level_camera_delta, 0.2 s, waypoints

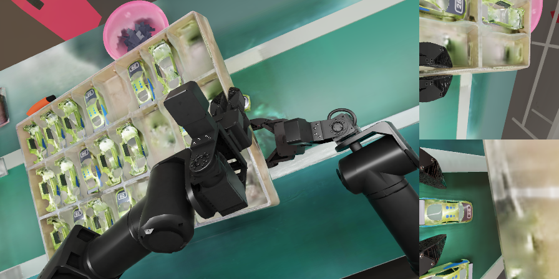R 3 676 52, -83 54 -10, -11 1 99, 73. L -21 522 159, 3 67 74, 91 -33 27, 8. Camera 727, -12 99 11, 99 12 0

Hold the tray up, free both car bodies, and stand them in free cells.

R482507499500500500499 L500500500500500500492
